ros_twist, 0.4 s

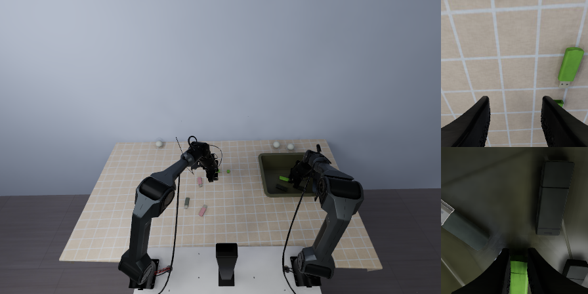R 379 -349 25, 9 12 -99, -94 33 -5, 16. L 390 36 68, 0 -26 -97, 100 -2 1, 41. Camera -70 9 866, 62 0 -78, -1 -100 -1

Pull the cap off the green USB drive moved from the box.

right_twist: {linear: {x: -0.003, y: 0.043, z: 0.132}, angular: {x: 0.06, y: -0.03, z: 0.11}}
right_gripper: {position: 0.000}
left_twist: {linear: {x: 0.000, y: 0.001, z: 0.000}, angular: {x: 0.00, y: 0.00, z: 0.00}}
left_gripper: {position: 0.042}
